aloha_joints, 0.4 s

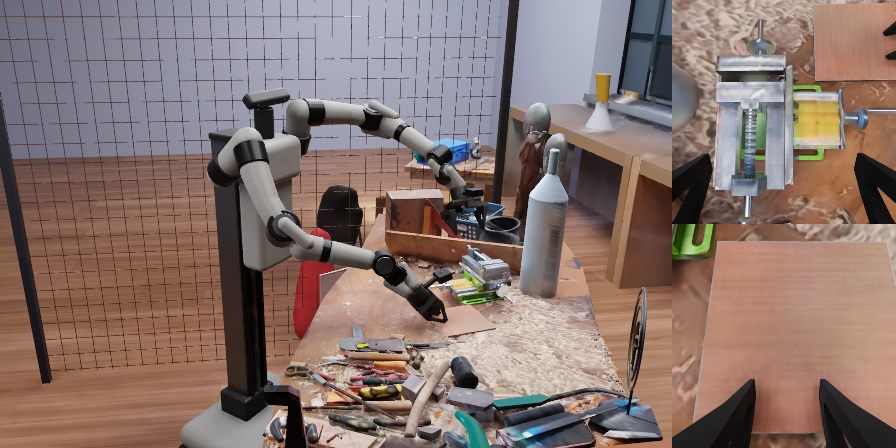R joints -36 10 -48 -65 26 30 -16, 620 48 24, 44 55 -72, 79 -62 1, 41. L joints -71 59 -73 -78 62 26 -30, 587 301 202, 48 -35 -80, -61 -79 -2, 90. Torso joints 598. Base. Camera 1250 -1400 869, -53 78 -34, 83 56 0
[-1.244, 1.029, -1.275, -1.363, 1.089, 0.462, -0.518, 1.00, -0.635, 0.171, -0.846, -1.141, 0.454, 0.523, -0.284, 0.45, 0.598, 0.000, 0.000, 0.000]

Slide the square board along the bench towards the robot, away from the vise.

[-1.244, 1.029, -1.275, -1.363, 1.089, 0.462, -0.518, 1.00, -0.590, 0.320, -0.926, -1.360, 0.551, 0.565, -0.179, 0.46, 0.598, 0.000, 0.000, 0.000]
